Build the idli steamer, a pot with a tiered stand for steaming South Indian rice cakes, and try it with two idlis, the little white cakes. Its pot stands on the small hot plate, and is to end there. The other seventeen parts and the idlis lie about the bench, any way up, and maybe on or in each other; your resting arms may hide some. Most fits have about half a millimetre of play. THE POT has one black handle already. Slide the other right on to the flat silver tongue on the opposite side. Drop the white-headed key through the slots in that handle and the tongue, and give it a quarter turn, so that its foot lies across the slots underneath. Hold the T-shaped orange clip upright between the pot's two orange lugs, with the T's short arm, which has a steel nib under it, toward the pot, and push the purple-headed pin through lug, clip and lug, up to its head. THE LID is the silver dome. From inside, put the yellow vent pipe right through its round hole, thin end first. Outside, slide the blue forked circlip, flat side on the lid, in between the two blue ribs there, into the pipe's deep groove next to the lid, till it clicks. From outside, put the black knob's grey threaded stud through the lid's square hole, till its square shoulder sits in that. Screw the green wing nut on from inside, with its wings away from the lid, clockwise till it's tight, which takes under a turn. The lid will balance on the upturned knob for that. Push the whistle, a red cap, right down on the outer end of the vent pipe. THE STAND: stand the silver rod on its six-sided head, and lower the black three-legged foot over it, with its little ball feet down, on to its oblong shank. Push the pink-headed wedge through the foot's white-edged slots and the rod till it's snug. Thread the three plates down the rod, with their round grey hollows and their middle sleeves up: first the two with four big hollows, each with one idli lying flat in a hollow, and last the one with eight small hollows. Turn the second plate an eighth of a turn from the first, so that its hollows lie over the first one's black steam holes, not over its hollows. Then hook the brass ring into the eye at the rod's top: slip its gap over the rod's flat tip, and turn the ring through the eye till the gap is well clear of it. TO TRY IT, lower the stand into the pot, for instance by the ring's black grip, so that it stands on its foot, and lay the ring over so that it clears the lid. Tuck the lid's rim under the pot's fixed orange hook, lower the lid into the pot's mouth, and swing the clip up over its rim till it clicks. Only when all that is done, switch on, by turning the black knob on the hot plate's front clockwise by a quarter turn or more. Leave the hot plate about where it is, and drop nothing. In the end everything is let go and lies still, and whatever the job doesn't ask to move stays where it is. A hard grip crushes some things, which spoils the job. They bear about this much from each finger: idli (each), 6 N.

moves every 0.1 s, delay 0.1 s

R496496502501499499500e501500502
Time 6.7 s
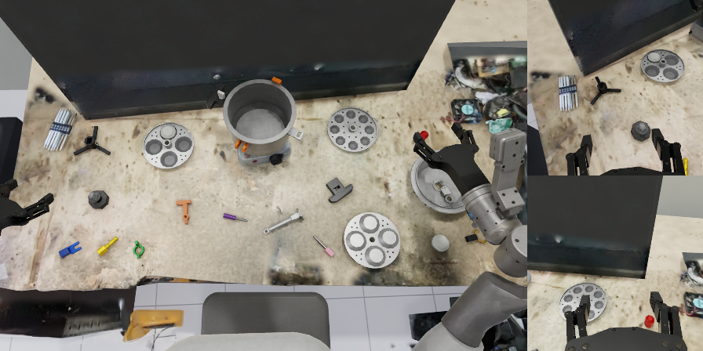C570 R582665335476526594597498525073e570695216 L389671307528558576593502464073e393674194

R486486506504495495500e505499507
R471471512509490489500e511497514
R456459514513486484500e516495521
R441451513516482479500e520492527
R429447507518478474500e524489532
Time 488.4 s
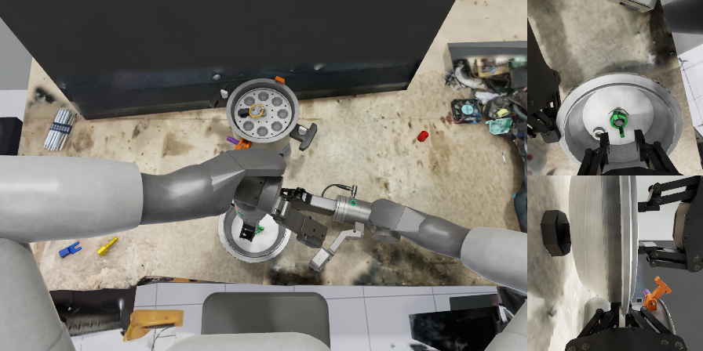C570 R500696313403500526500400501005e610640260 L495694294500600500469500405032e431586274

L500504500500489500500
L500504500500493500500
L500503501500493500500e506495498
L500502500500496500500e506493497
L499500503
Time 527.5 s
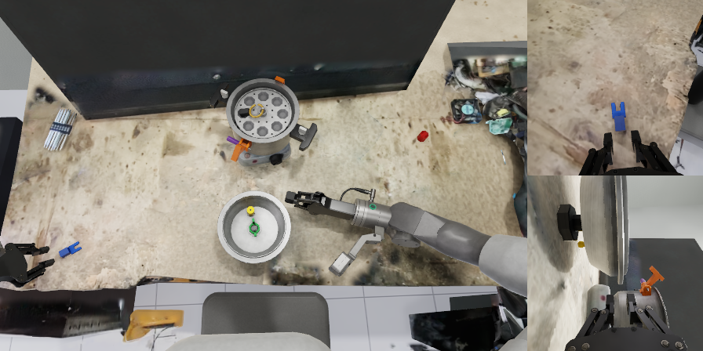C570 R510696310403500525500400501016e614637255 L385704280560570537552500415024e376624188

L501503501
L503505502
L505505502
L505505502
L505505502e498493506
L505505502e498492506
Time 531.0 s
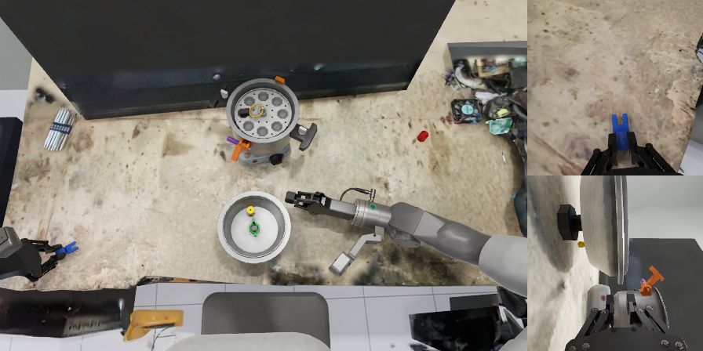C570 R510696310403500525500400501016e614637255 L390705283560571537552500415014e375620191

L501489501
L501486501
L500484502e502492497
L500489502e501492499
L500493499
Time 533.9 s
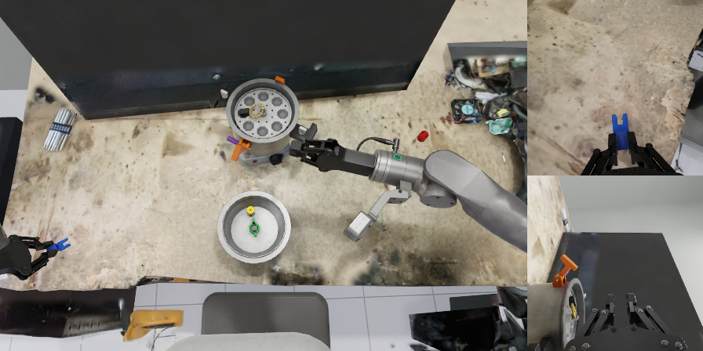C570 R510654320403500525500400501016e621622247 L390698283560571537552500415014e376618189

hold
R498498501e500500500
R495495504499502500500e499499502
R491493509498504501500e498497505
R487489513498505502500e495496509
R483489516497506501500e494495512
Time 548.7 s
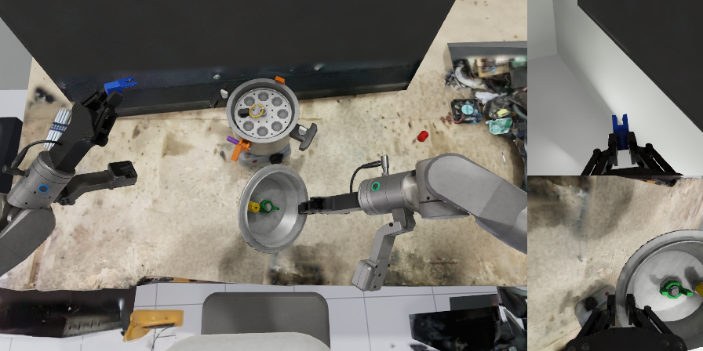C570 R517671296437577510422439487013e620604242 L455621324577460551451514586013e372626221

L565548452524529525490e510485550
L552553449522529523490e513489545
L537555450518528520490e513492539
L523549458514523516490e513495531
L513540469510517512490e510497523
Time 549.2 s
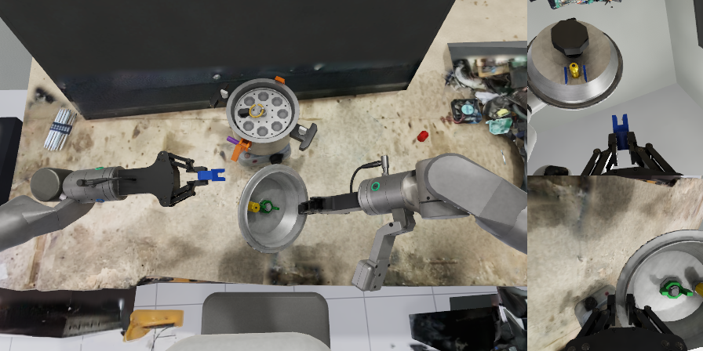C570 R517671296437577510422439487013e620604242 L480646298599487494502468595013e376620241

L506525481505511507490e507498514
L502510493502504503490e503500507
L500503499
hold
hold
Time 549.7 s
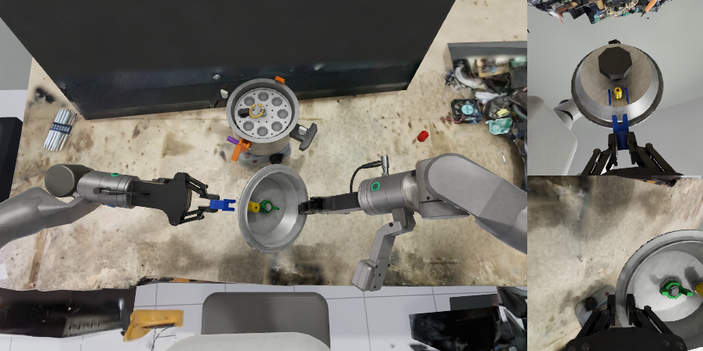C570 R517671296437577510422439487013e620604242 L481652293599494484513464592013e379619246

hold
L501502501
L503503501
L504504500
L503504500e499511500
L502503500e498512499
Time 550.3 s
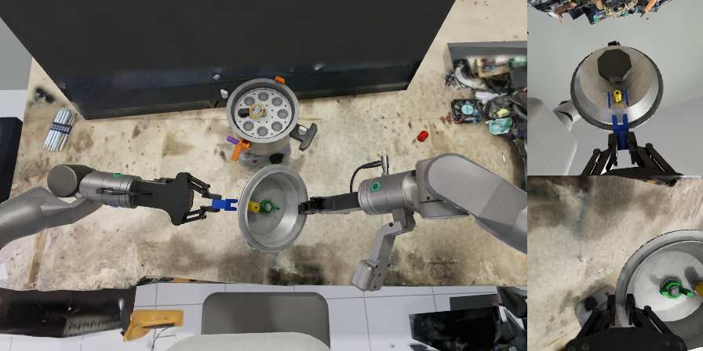C570 R517671296437577510422439487013e620604242 L482653293598494484513463592013e379620247

hold
hold
hold
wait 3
L500501501
L500502501500499501490
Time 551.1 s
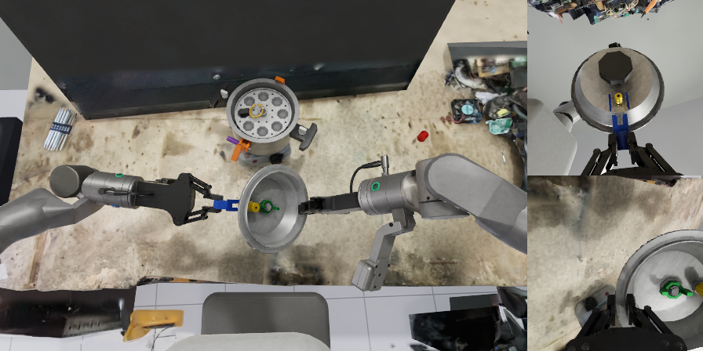C570 R517671296437577510422439487013e620604242 L482653294599494484512464592013e378622246

L501502501
L502500501
L502501500
L503501500
L502501500
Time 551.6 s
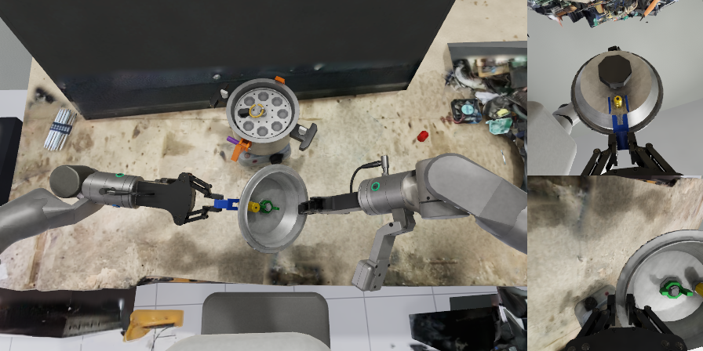C570 R517671296437577510422439487013e620604242 L483654294599495485512464592013e378622246

L502501500
hold
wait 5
L502500500500500501490
L503501500
L503500500
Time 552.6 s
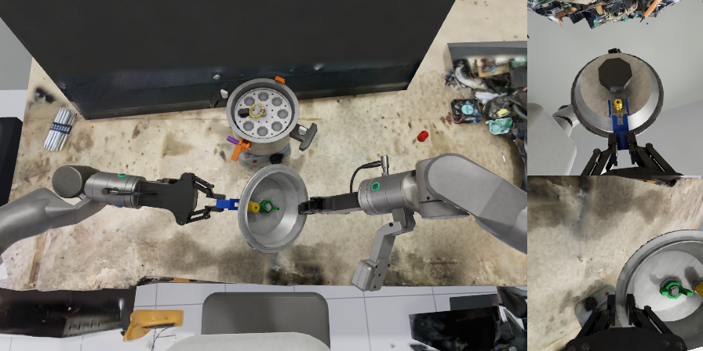C570 R517671296437577510422439487013e620604242 L484655294599495485512464592013e379622247

L503500499
L503501499
L504501499
L504502500
L503502500e499505500
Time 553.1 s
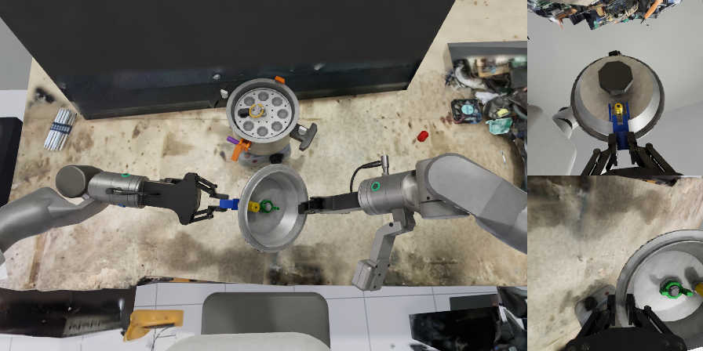C570 R517671296437577510422439487013e620604242 L485655294599496485512464592013e379622248

L503501500e499505499
L503500500
hold
L501500500
hold
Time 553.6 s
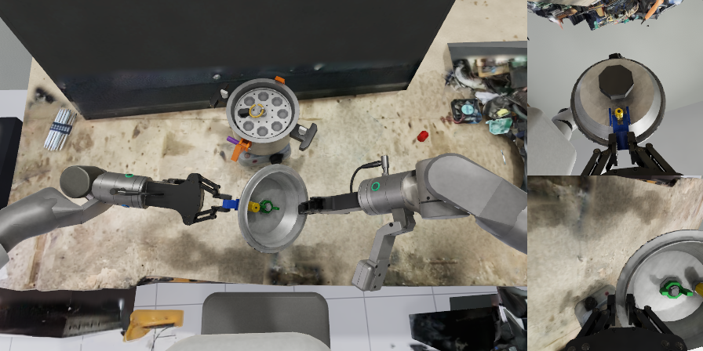C570 R517671296437577510422439487013e620604242 L486656294599496485512464592013e380624249

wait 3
L501500500
hold
L502501500
L503501500
L504502500
L504502500
L504502500
L503502500
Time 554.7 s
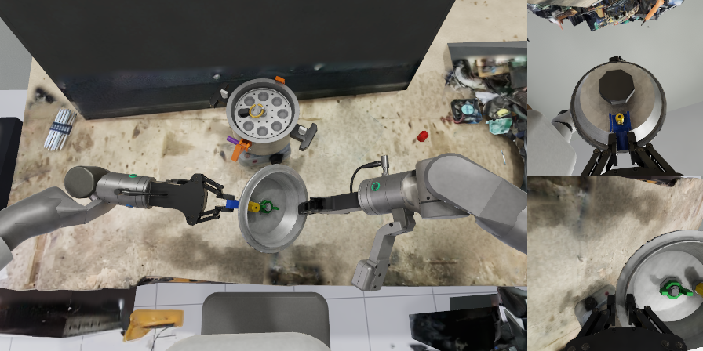C570 R517671296437577510422439487013e620604242 L487657295599496485512464592013e380624250

L502501500
L502501500
hold
hold
hold
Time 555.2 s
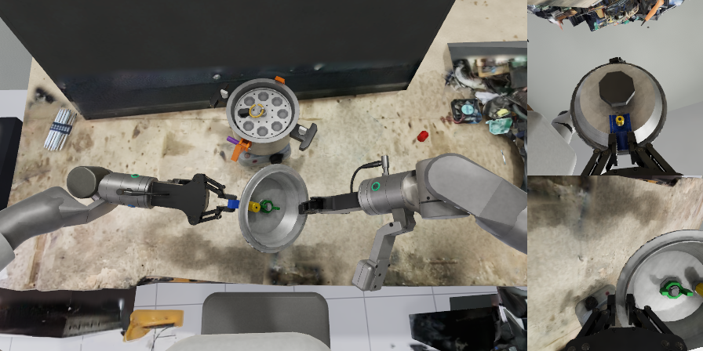C570 R517671296438578510422439487013e620604242 L488658295599496485512464592013e380624250

hold
L501500499500500500514
L501500499500500500508
L501500499500500500505
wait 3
L497500500
L494500501
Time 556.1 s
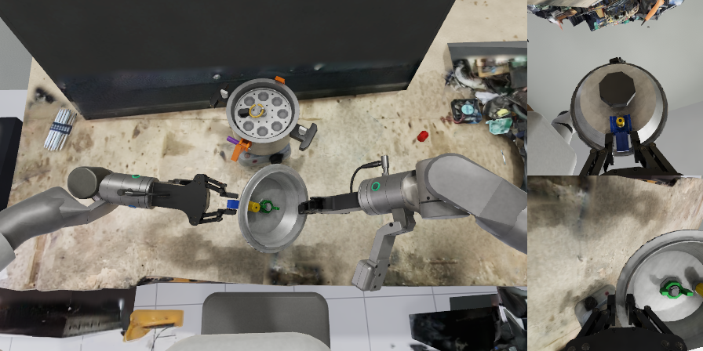C570 R517671296437577510422439487013e620604242 L488658295599495485512464592021e380624250

L494500501
L494501502
L494501502
L493501502
L494501502
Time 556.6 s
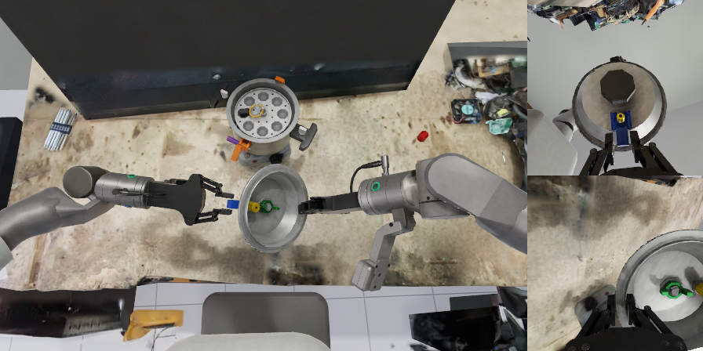C570 R517671296437577510422439487013e620604242 L486658295599495485513464592021e380624249

L494501502
L494501502
L494501502
L494501502
L495501501e497505495
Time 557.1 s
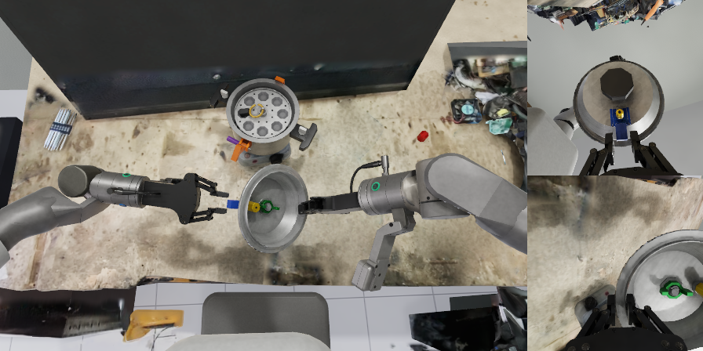C570 R517671296437577510422439487013e620604242 L484658295599495485513463592021e379625248

L495501501e497506495
L494500502
L494501502
L494501502
L496501501
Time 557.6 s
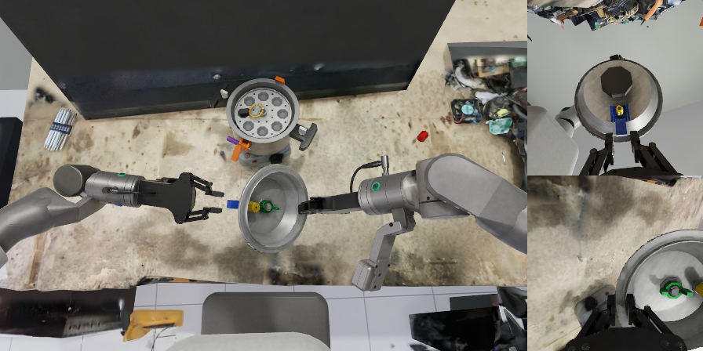C570 R517671296437577510422439487013e620604242 L481658295599495485513464592021e379626247

L498500501
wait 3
L496500501
L494501501
L494501502
L495501502
